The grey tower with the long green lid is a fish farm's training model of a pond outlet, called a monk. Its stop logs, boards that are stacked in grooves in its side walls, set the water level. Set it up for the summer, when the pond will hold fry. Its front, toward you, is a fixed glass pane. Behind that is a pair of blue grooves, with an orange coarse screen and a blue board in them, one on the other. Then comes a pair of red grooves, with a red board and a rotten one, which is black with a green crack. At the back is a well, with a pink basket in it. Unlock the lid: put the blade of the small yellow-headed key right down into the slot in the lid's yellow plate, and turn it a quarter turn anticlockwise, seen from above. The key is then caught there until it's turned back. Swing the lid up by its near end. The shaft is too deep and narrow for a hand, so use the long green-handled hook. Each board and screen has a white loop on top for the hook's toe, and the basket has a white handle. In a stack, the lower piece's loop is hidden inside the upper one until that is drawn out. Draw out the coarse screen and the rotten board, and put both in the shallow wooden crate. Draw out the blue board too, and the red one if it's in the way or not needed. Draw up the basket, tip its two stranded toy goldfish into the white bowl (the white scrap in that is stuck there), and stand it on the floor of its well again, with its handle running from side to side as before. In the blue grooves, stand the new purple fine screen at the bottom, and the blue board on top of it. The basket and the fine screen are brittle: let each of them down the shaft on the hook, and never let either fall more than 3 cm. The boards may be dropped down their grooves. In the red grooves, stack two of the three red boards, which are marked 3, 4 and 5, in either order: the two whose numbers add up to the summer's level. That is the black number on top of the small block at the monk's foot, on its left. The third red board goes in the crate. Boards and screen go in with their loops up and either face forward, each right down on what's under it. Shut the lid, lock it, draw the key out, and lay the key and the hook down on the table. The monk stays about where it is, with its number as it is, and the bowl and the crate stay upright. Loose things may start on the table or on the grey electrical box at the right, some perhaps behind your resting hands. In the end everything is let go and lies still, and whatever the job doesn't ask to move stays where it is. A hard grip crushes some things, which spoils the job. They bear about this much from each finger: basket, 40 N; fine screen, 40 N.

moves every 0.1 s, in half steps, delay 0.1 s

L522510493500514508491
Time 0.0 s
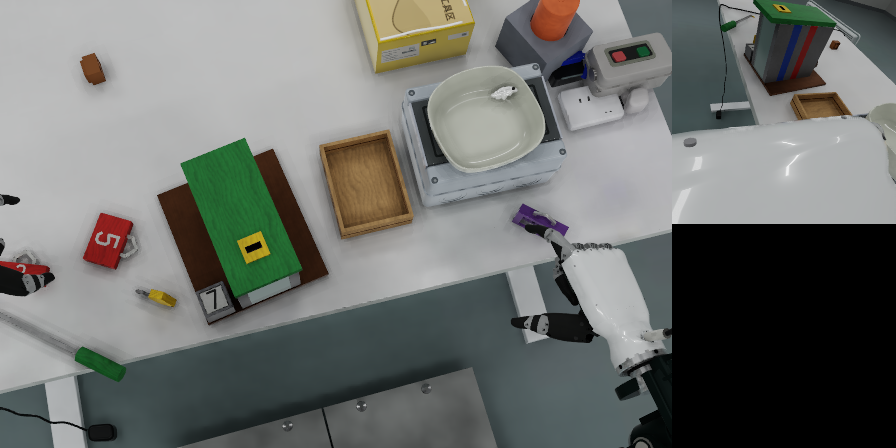C573 R551739308413543523512473596094e610693219 L404748323561574528456502590095e400697217

L544520487499528516491
L553526481498534518487
L551524482498534518492
L550524484498534518488
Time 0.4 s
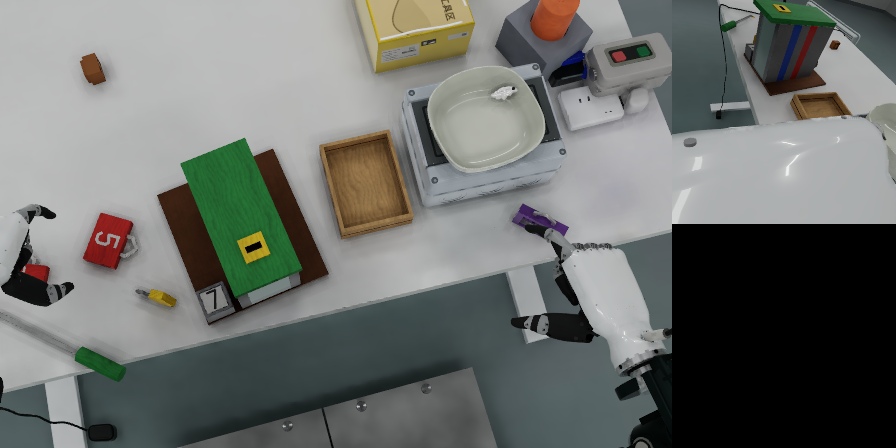C573 R551739308413543523512473596094e610693219 L414753320556581514477499597080e400697217

L552522485500534518491
L554522485500534518488
L556522486498534518492
L552520489499532516489
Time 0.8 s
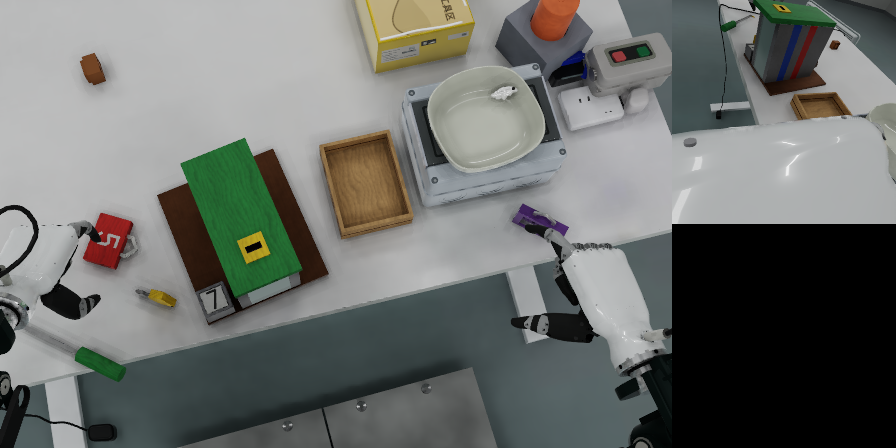C573 R551739308413543523512473596094e610693219 L424758317548588502498499600064e400696218

L545516491501528515492
L537512492499522512500
L523504497501512506500
L519504498501510504492
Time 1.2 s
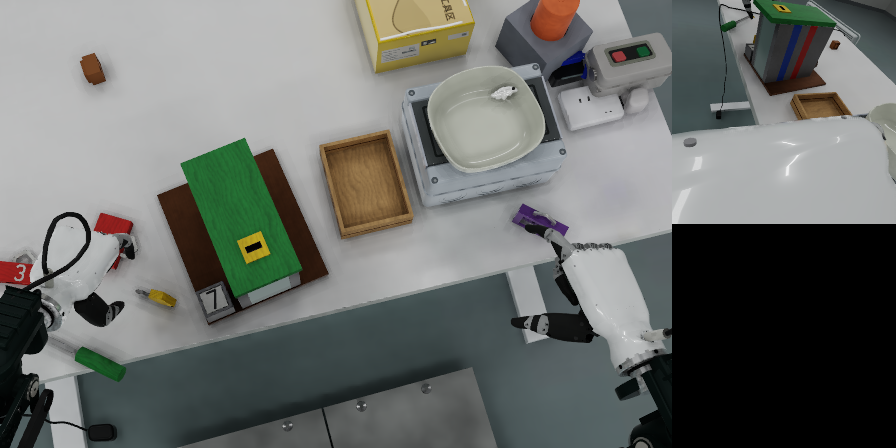C573 R551739308413543523512473596094e610693219 L432761315539592494515500599055e401696221

L519506496501510506491
L521506496499512504500
L519504498499510504500
L513504499499508504500
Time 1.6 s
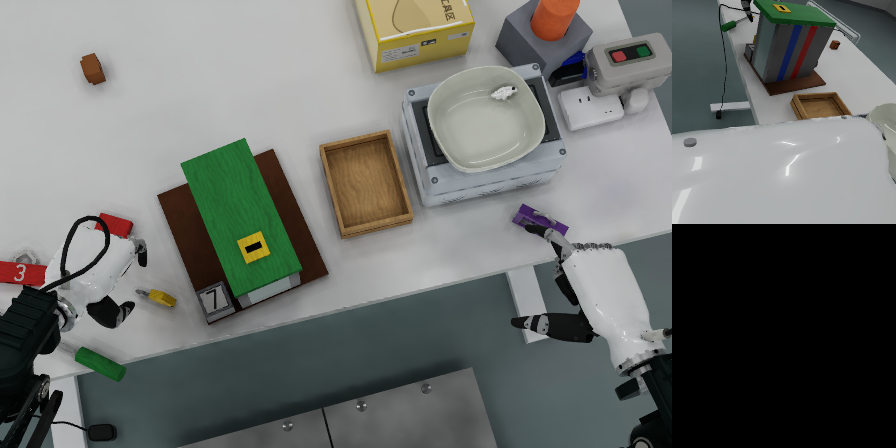C573 R551739308413543523512473596094e610693219 L435763314535593491522501598046e401696222

L515504497501508504500
L515504497501508504500
L515504497499508504500
L510502500
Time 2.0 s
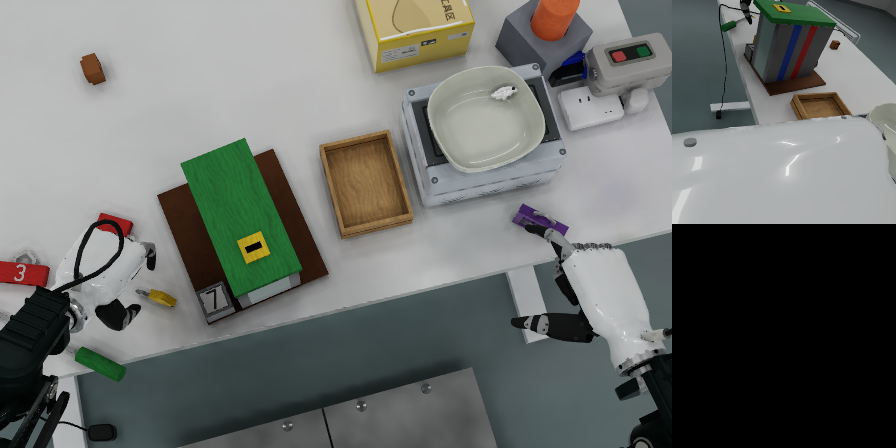C573 R551739308413543523512473596094e610693219 L437764313532594489527502596046e401696222

L504500501
hold
hold
L504516499
L506528499500498500500
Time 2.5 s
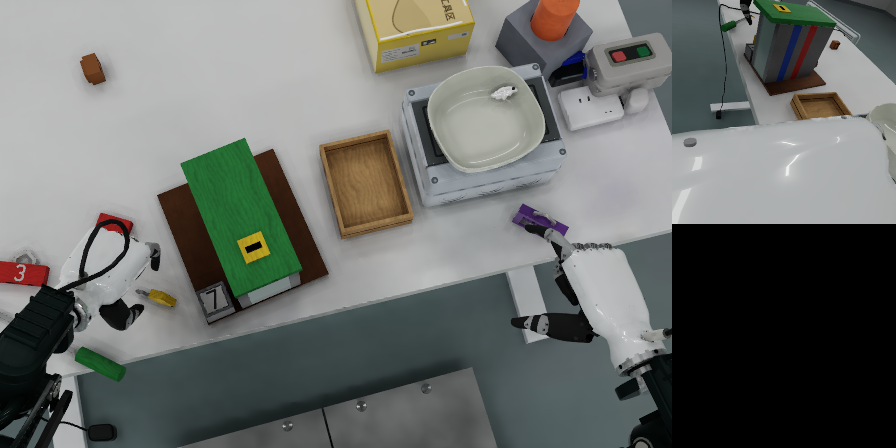C573 R551739308413543523512473596094e610693219 L438764313531595489528502596046e402696223

L509532496
L507528495
L505522497
L505516497
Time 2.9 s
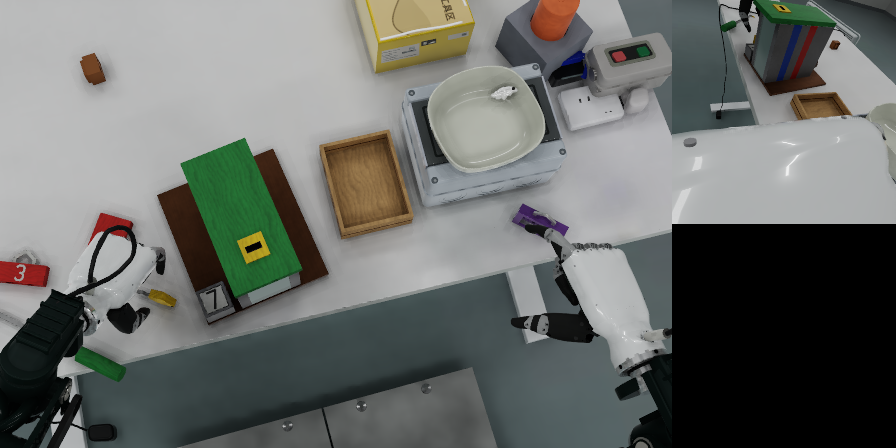C573 R551739308413543523512473596094e610693219 L439769313531594489527502596046e404698223

L507514497
L507516497
L505516497
L505516497e501496506
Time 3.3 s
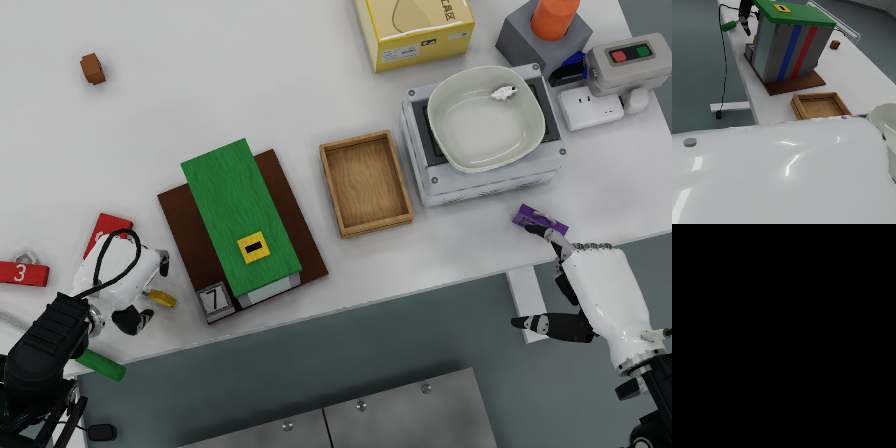C573 R551739308413543523512473596094e610693219 L440772313531594489527502596046e405699224

L504512499e499494506
L500502502502500500460
L499498504502498500460
L500500500500500500486
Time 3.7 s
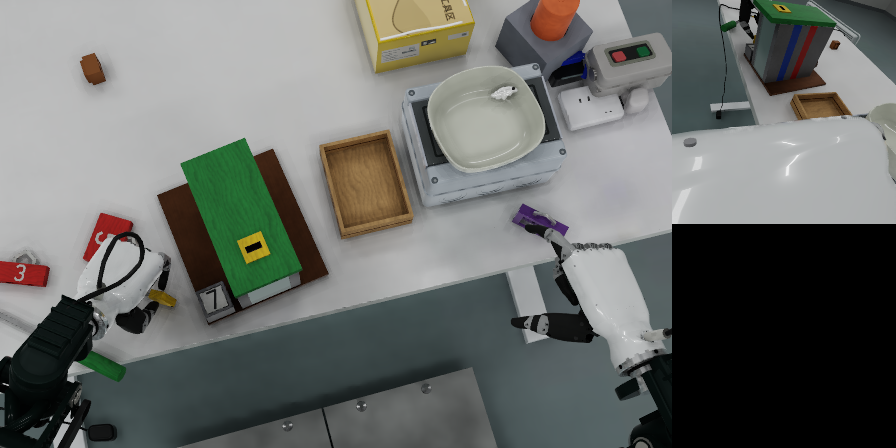C573 R551739308413543523512473596094e610693219 L440774312531594489527502596013e405699225

L500500498500500500494
L500500498500500500494
L500500500500500500494
hold
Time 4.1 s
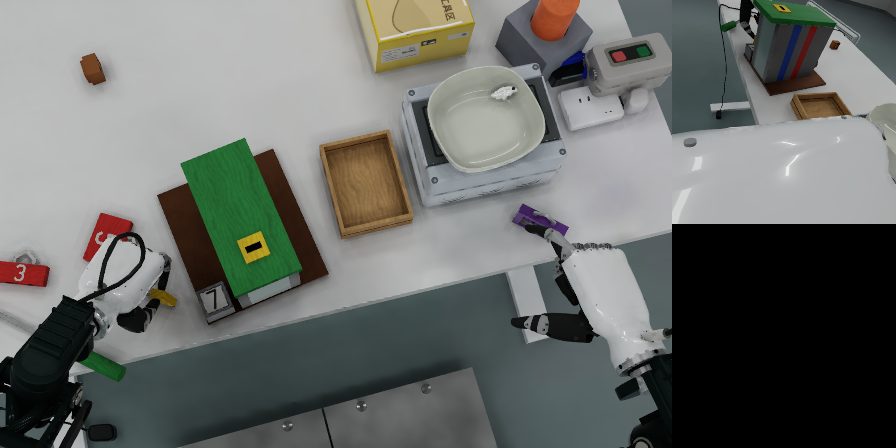C573 R551739308413543523512473596094e610693219 L440774312531594490527502596010e405699225

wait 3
R475486503502494500492 L500478500
R448470505504488499492 L502456500
R435460508506486499500 L499442504502498498494
R437460509506486499492 L505434505506496491494
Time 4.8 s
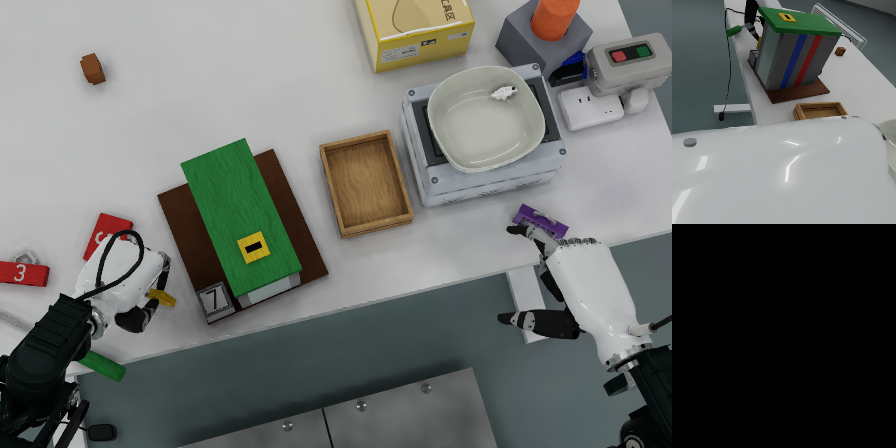C573 R545736308412543519507472596088e609694221 L441769312532594489527502596010e403697224

R437462509506486501492 L509428504507494485494
R437460509506486501500 L512428501507494485494
R458472507504490501500 L506456499506496493494
R458472507506490501491 L508456500506496491494
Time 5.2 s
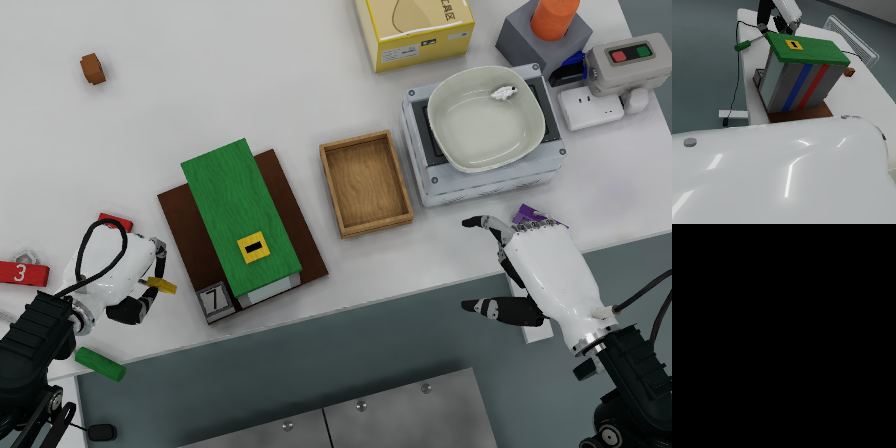C573 R533729310411543512498469595080e608696226 L443755313540591494524495597010e399694220

R447472507504488499491 L512442501507494485494
R439462509506488501500 L514428503510494484494
R458470507506492501500 L508454500504496491494
R456470505504490501492 L508454500504496491494
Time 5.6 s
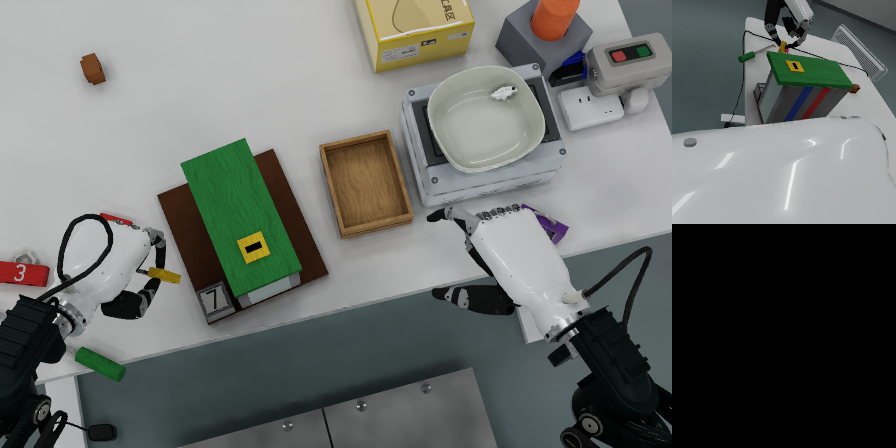C573 R523723311410543507491466594071e605699232 L446743313549587500520488597010e397693217

R446468504504488501492 L514440501507494485494
R437460509506486501500 L516428501510492484494
R458472507506492501500 L509454498506494489494
R458468507506492501491 L510454500506496489494
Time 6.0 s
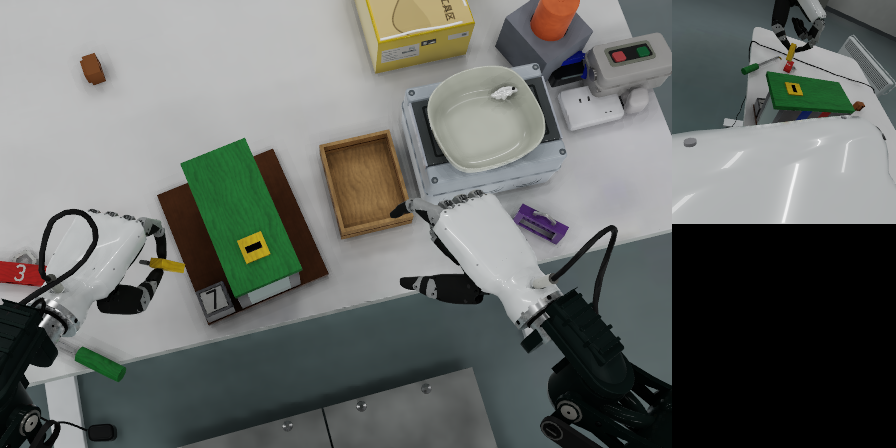C573 R514719312410544501484465592063e602702238 L449732313557582506515483597010e396692215

R446468504504488501491 L516442501508494483494
R437458507506486501500 L520428502510492482494
R458470507504490501500 L512456501507494487494
R456470507504490501492 L514460501507494485494
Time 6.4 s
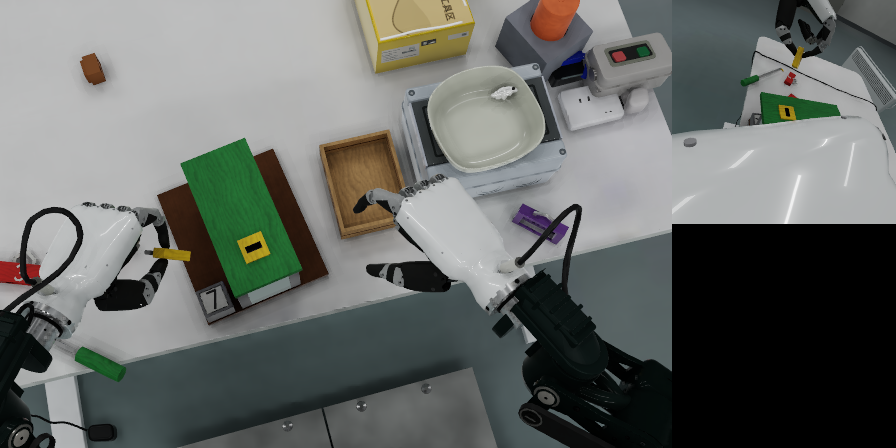C573 R504713313410544495477462590054e597704245 L452721313565575513508476597010e395692213

R443468506504488499492 L520450500509492479494
R435460508506486501500 L527440500511492478494
R432458510508486502492 L527454500511492478494
R433458508506486501492 L527464500511492476494
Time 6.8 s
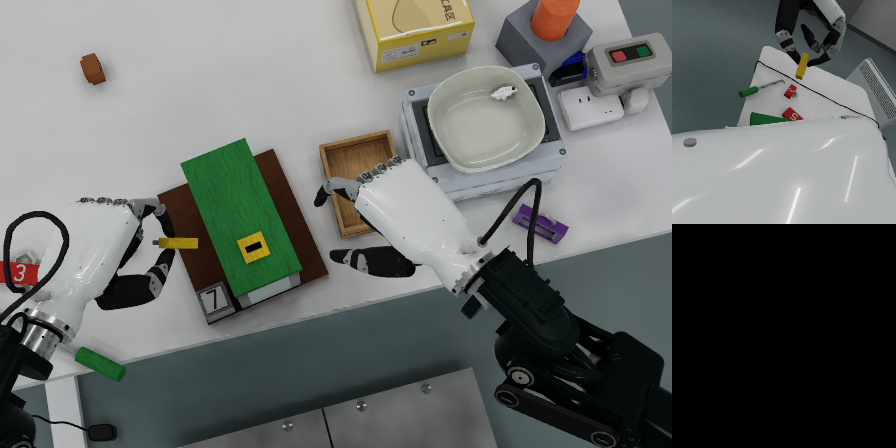C573 R494707314411545489469460586044e591704253 L456710313573565522499469595010e396694211

R437458507506486501500 L527472500509492477494
R460472506504490501500 L518482500505496485494
R481486502 L524486501511494480494
R494496499 L531484501515490470494
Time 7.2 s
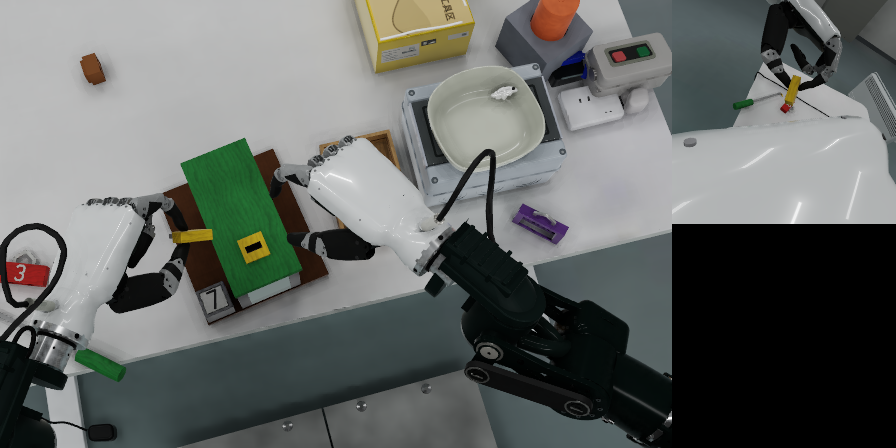C573 R484701315412545484463458583038e585704261 L460705314580553529490463593010e399698209

L528494496507494479494
L525502497506494481494
L524500501511492478494
L529506498509494477494
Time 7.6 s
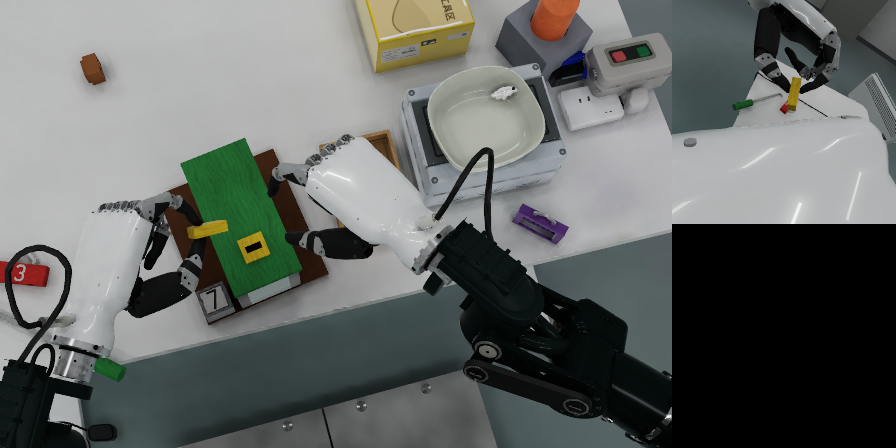C573 R484701315412545483463458582038e584704261 L464702314585537538478458588010e404705207

L516506500503496486494
L515504499503496488494
L512500501505496489494
L515502499505496489494
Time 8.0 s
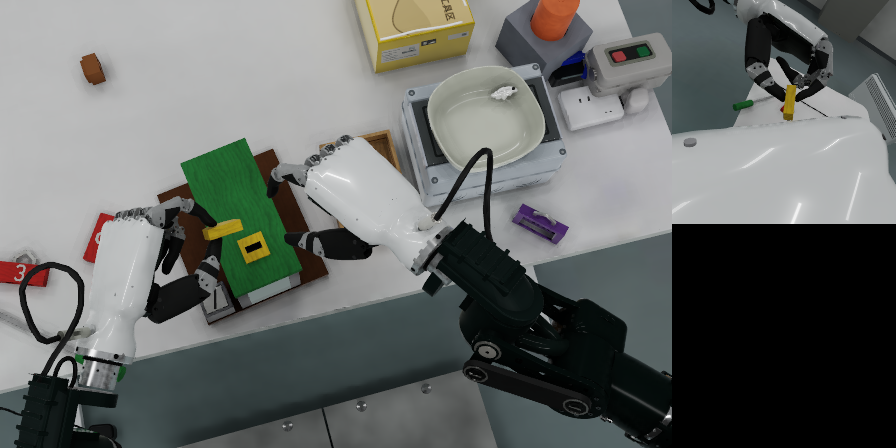C573 R484701315412545483462458582038e584704261 L467703314587526542471457586010e409709205

L512502501505496489494
L515504499505496489494
L512502501504496491494
L512502501502498490494
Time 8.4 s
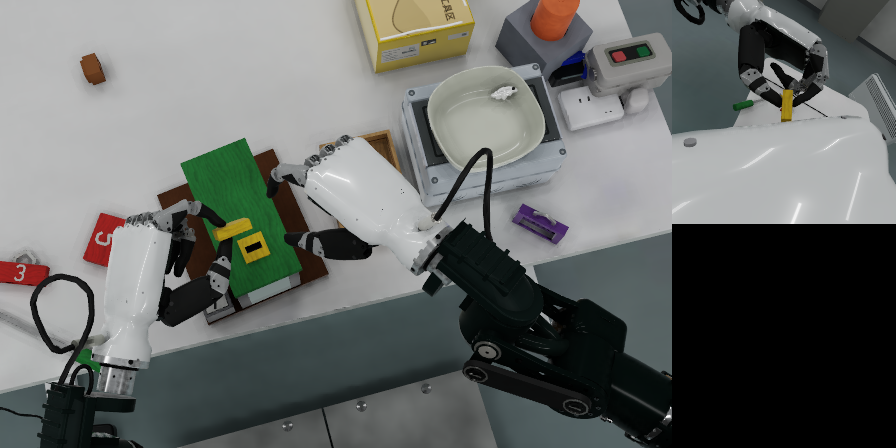C573 R484701315412545483462458582038e584704261 L470703314587518546466456583010e412712204

L506502499
hold
hold
hold
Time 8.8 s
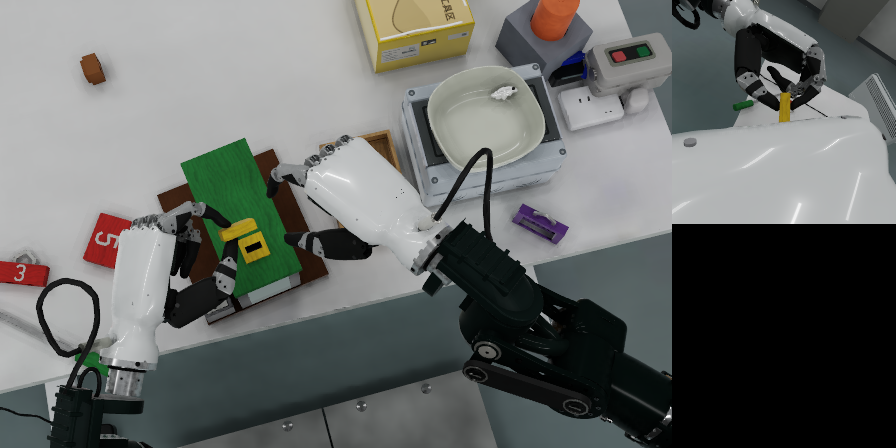C573 R484701315412545483462458582038e583705261 L470703314587515546464457583010e414714204

hold
R484508497501502504500
R473514494501502506500
R475516494
R480512498497502503500
R482510498
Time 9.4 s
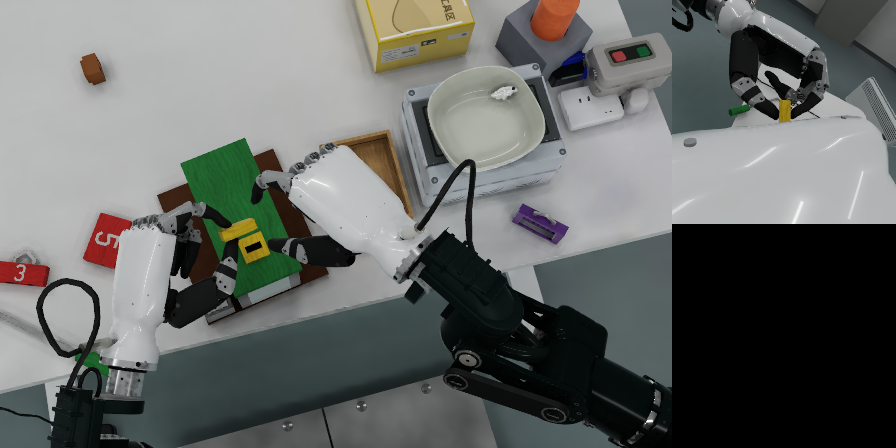C573 R479703314411542484465456583038e580706260 L471703314587515546464457583010e414714204

R484508497
R488506497
R494504501502502502500
R494504501
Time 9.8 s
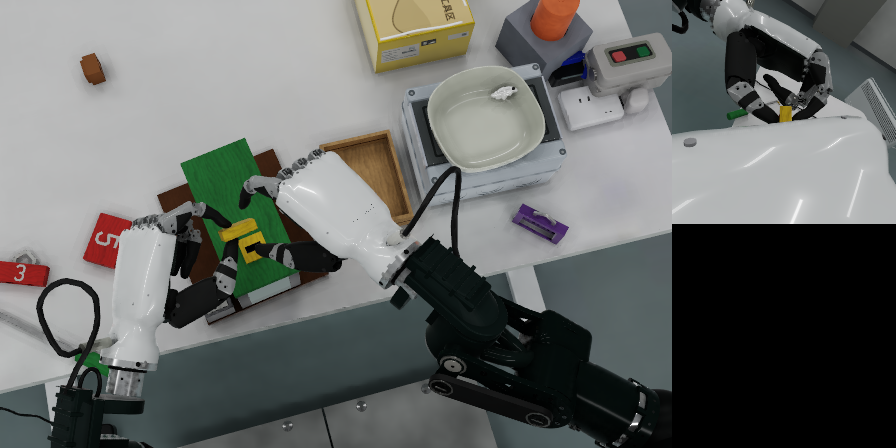C573 R476704313410542484465456583038e578707260 L471703314587515546464457583010e414714204

R492508500
R492508500
R492506500e498494510
R494504501e500492510
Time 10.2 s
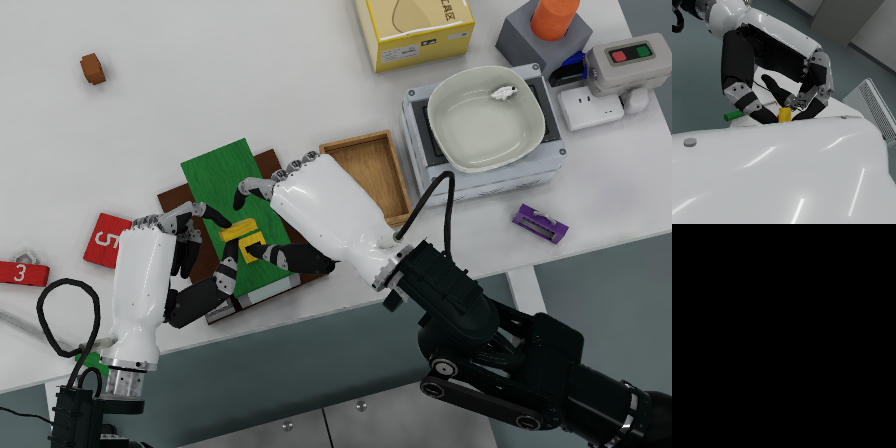C573 R475705313410541485466456583038e577708260 L471703314587515546464457583010e414714204

R499502504500500498463
R503502505500500498463
R503502503500500500493
R503502503500500500494
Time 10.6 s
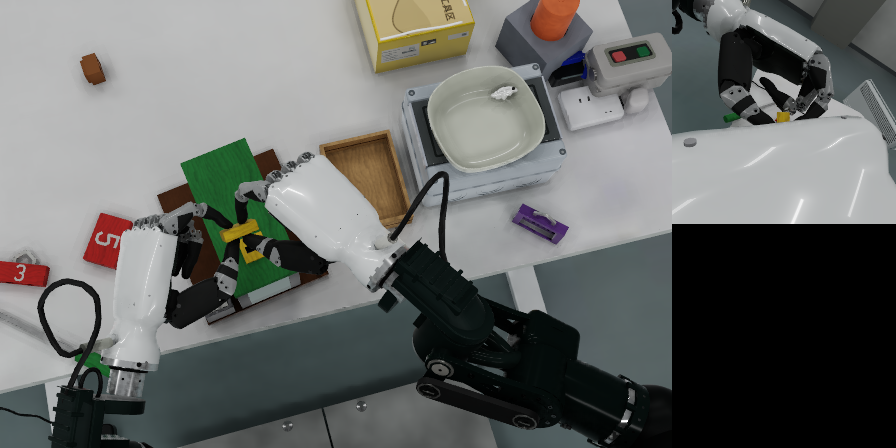C573 R474705313410541484466456583010e577707261 L471703314587515546464457583010e414714204

R502502502500502500494
R502502502500502500494
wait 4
L500498502500500500530
L500498502500500500530
L498498502500500500520
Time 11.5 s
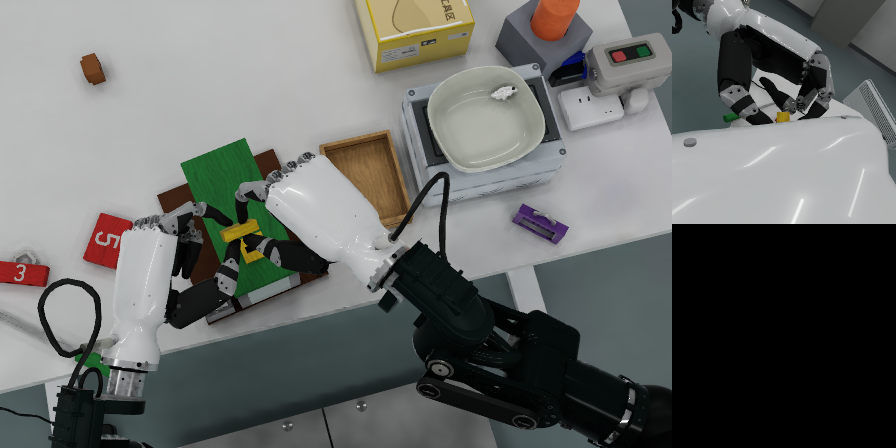C573 R474706313410541485466456583010e577707261 L471703314587515546464457583020e414714204

L500498500502500500505
hold
hold
hold
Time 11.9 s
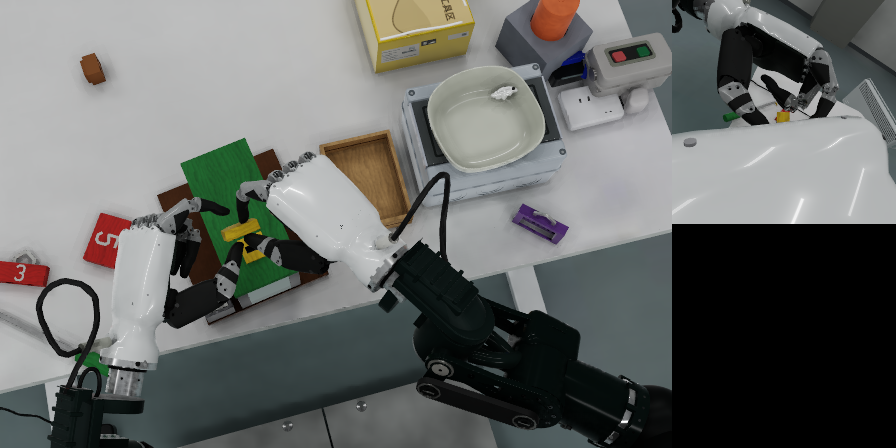C573 R474706313410541485466456583010e577707261 L470703314587515547463457582030e414713203

L477496485
L449492470
R502510502492500492494 L430502466
R503520507483500484494 L430512466
R501512506487500487494 L442514473
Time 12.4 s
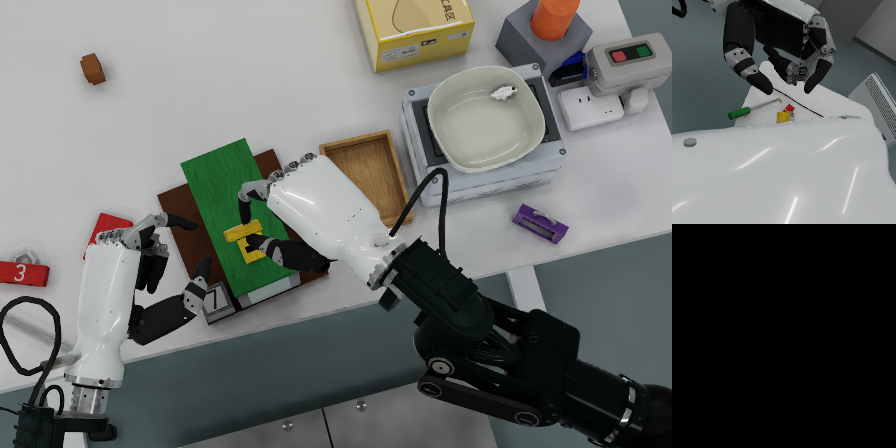C573 R475708313412544483465462585010e576707262 L461702309588514546464456582030e409710197

R501508506488500487495 L442520473
R501514506485500484495 L439524472
R498514508485500486495 L432532473
R498514508485500486495 L432530473
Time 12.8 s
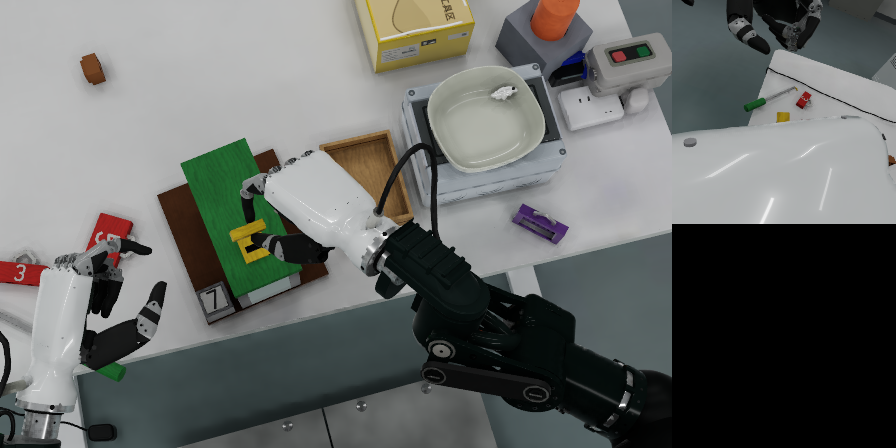C573 R475712314417551478462476589010e575705265 L450705303588514546464456582030e404705188

R498514508485500484495 L430530472
R498510508487500487495 L436528474
R497504503492500492495 L459520483
R499504504493500494495 L469516485
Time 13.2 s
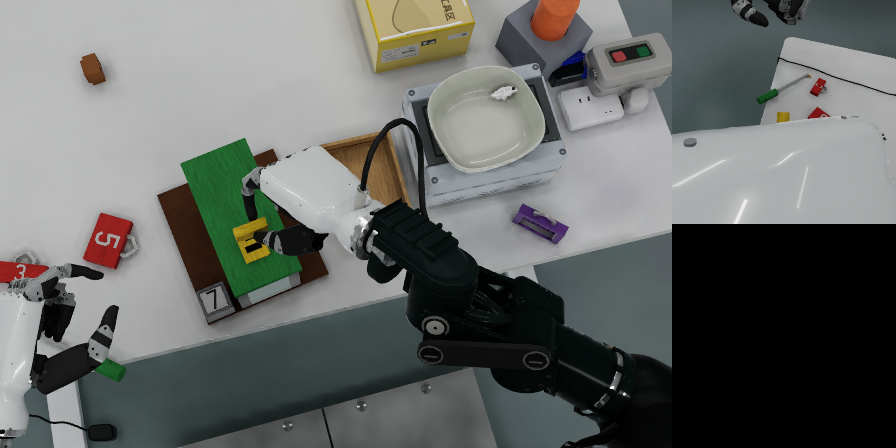C573 R476715316422556473461489591010e572703268 L438709298587514546464456582030e402700182

R499506504493500494495 L469514485
R499506504493500492495 L466516486
R498504502495500495495e497486516 L474512488
R497502503497500497495e499486514 L479508491
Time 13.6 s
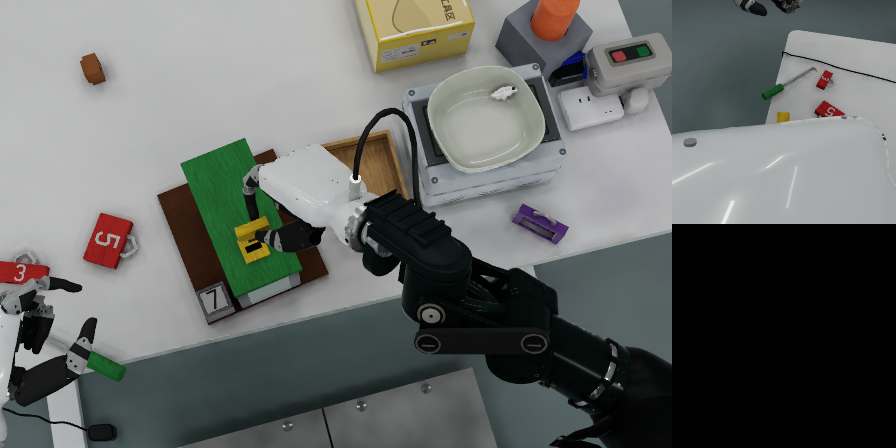C573 R476717316424558470461496592010e570702270 L432712296587514546464456582030e401698180

R501502504497500495495 L483508492
R502502502 L485506495
R500500502498498498495 L487506495
R500500502498498498495 L487504495
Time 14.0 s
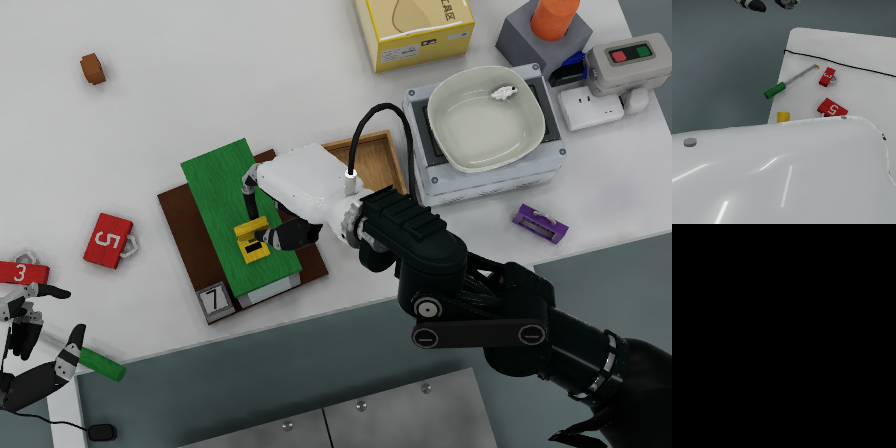C573 R476718317426560469461500592010e570701272 L429713294587514546464456582030e401698179

R500500502498500498495 L489504494
L489504495
R498500500498500498495 L491504496
L494502499
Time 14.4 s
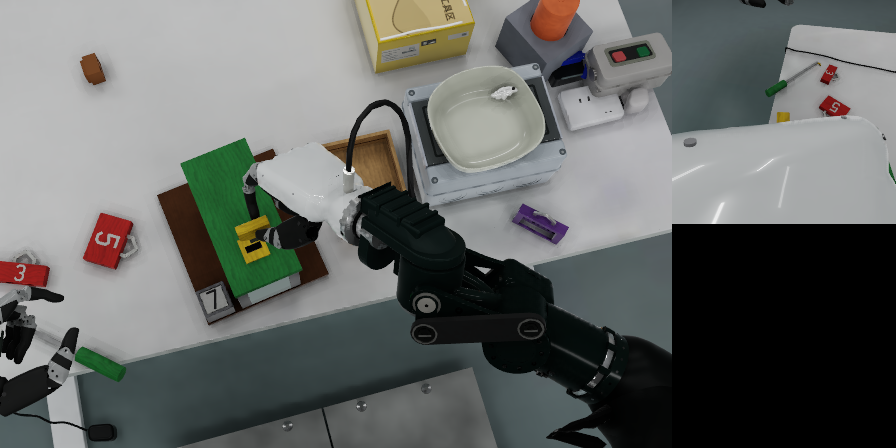C573 R476718317427560468461501592010e569700272 L427714294587515546464456582030e401697179

Re503492507
Re505492507
R502498502
hold
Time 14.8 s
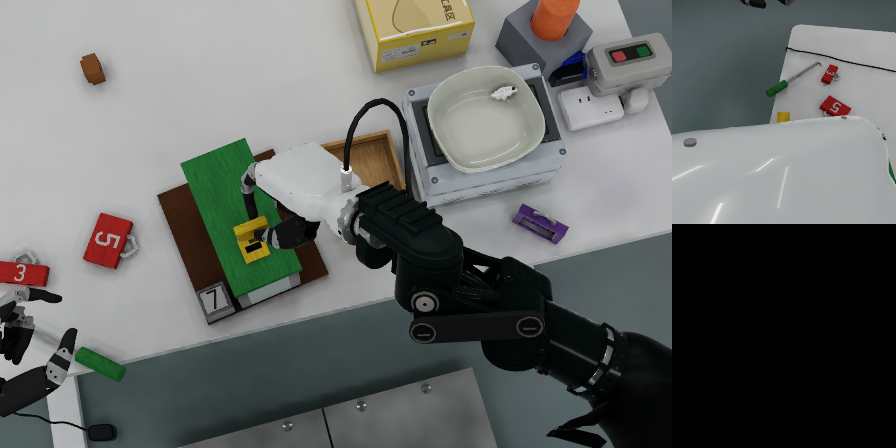C573 R476718317427560468461501592010e570699273 L427714294587515546464456582030e401697179

Re514476519
Re527454535
R506496510e528442541
R505498507e524436540
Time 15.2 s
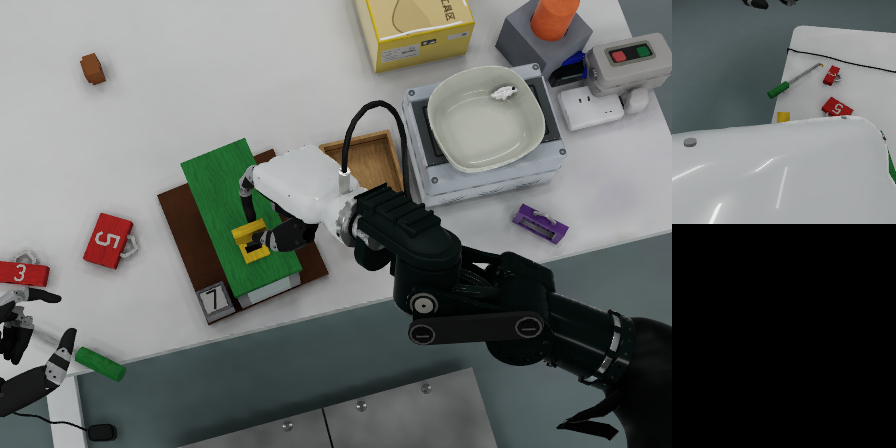C573 R475718316427560467460502592010e572695277 L427714294587515546464456582030e401697179

R503500505e522428542
R507500506e519418543
R510500508e516412540
R510502510e508408539
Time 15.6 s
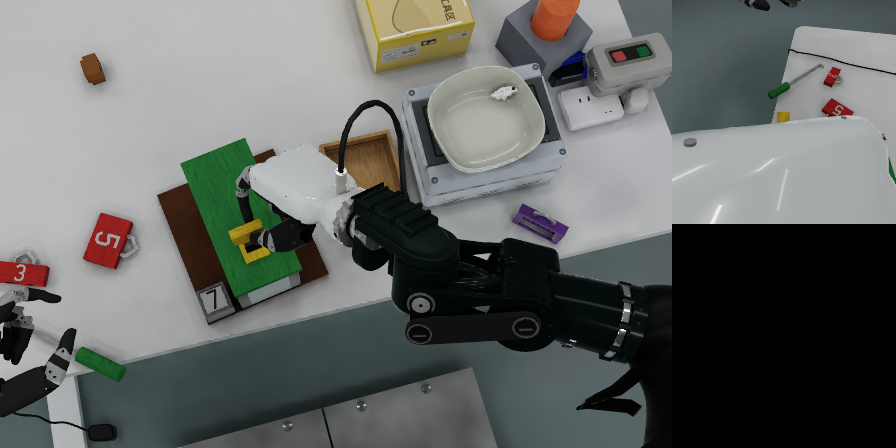C573 R474718316427560467459501591010e574684283 L427714294587515546464456582030e401697179

R510502510e501406535
R513500513e495404532
R515500516e488402526
R513500515e488422518
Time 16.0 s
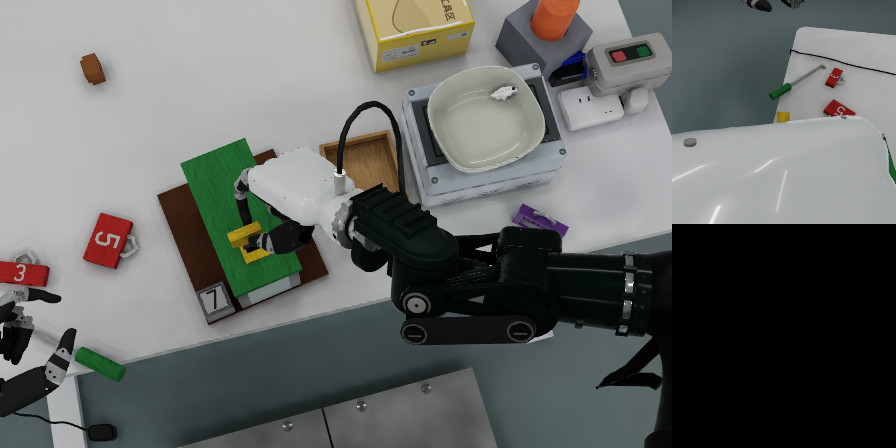C573 R474718315428560466459502591010e574672288 L427714294587515547464456582030e401697179

R513500515
R514508511
R511508506
R507506504
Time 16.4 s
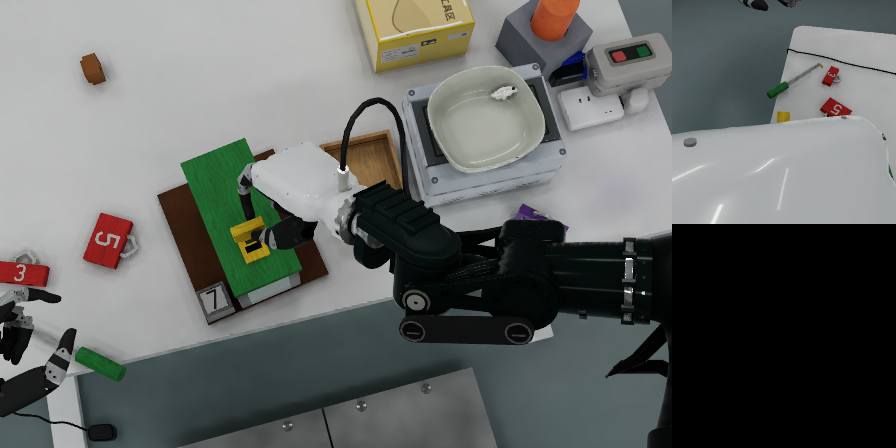C573 R475717317427560467460501592010e573665290 L427714294587515547464456582030e401697179

R505506503
R504504501
R502504500
R502504500
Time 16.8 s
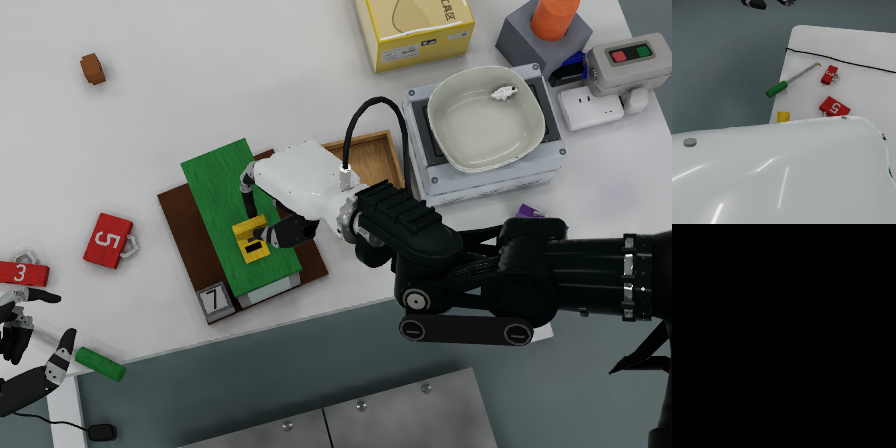C573 R476717317427560468461501592010e573663290 L427714294587515547464456582030e401697179

hold
hold
hold
R500506500
R498510500
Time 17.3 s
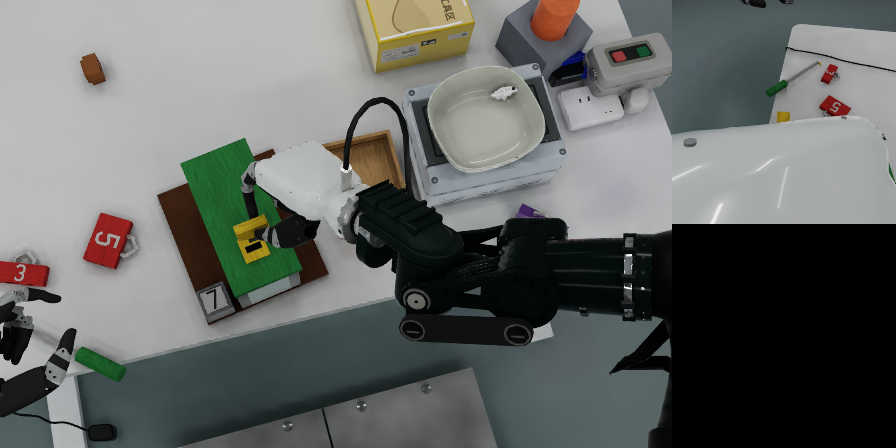C573 R476718317427560468461501592010e573663290 L427714294587515547464456582030e401697179

R498512500502500500495
R498512498
R499512496
R497512497
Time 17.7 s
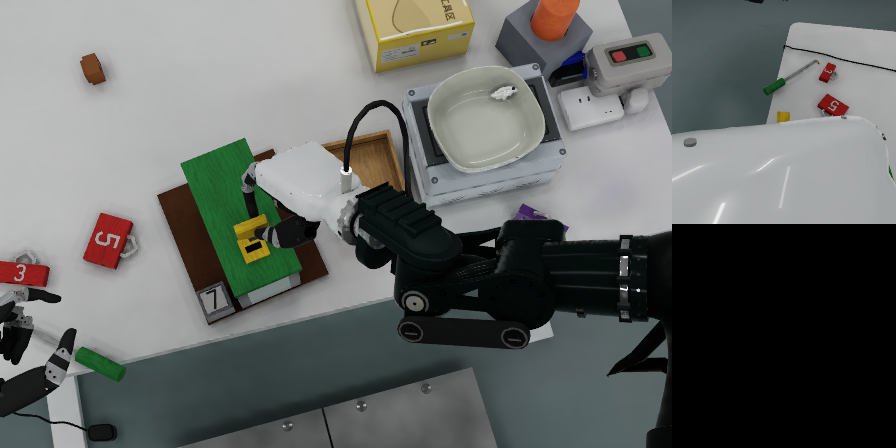C573 R476719318427561469461500592010e572664290 L427714294587515547464456582030e401697179

R497514497502500500495e489494502
R498512498e489492504
R494504499
R496508499
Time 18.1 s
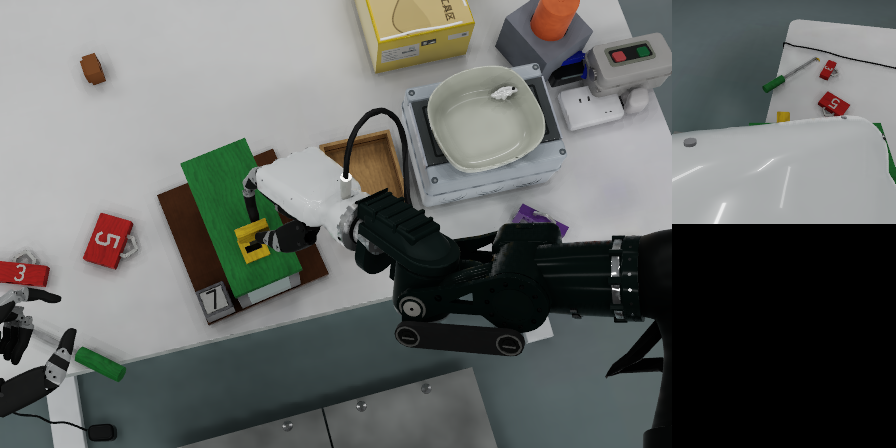C573 R475722317427561470461499592010e571664291 L427714294587515547464456582030e401697179

R497512497502500500495
R498512498
R497512497
R498514498500500500495
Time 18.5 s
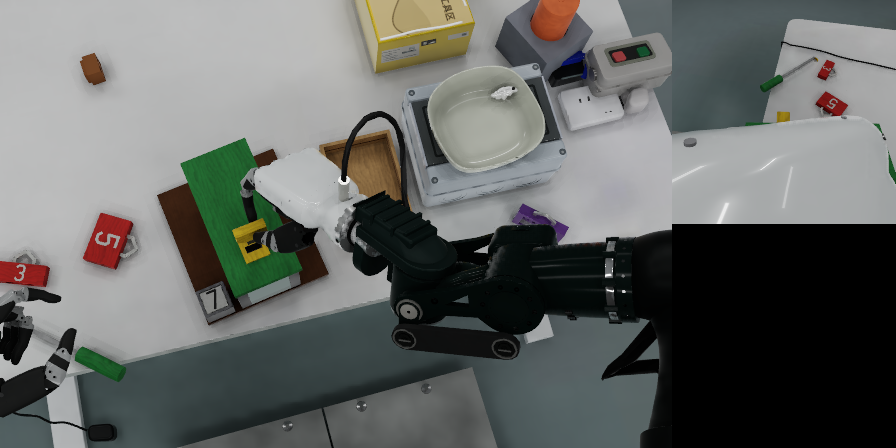C573 R475723318426561471462498592010e570664291 L427714294587515547464456582030e401697179

R497514497
R498512498502498500495e491496502
R499512496e491496502
R496506499
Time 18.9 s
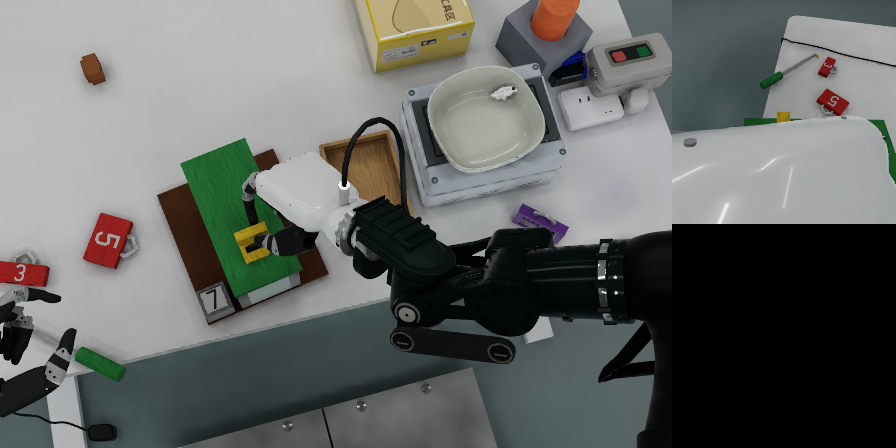C573 R475726318426561471461497592010e569665291 L427714294587515547464456582030e401697179

R496510499
R498510498
R501512496
R501512496
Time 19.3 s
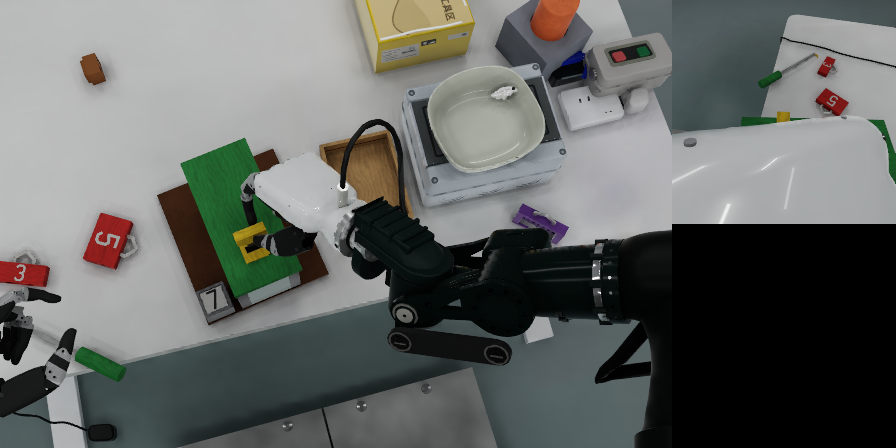C573 R475727318426561471461496592010e568665291 L427714294587515547464456582030e401697179

R499514496
R499512496
R498512498
R500514498
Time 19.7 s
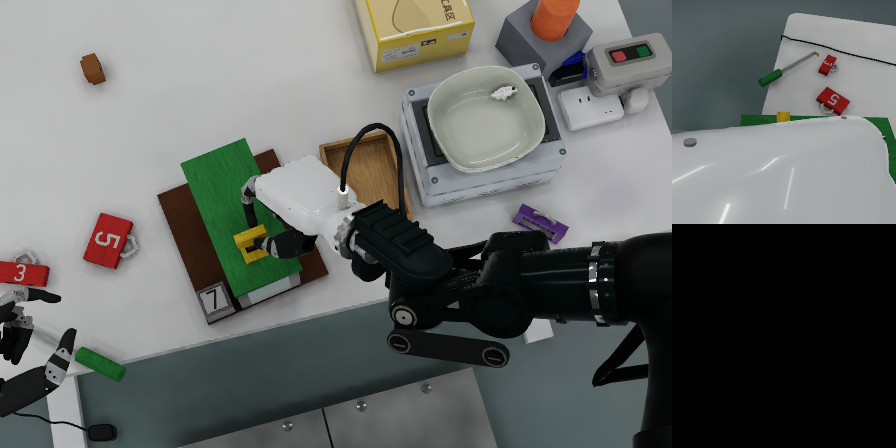C573 R474729318426561471461496592010e568667291 L427714294587515547464456582030e401697179

R500516498
R502514500
R500512500
R500512500
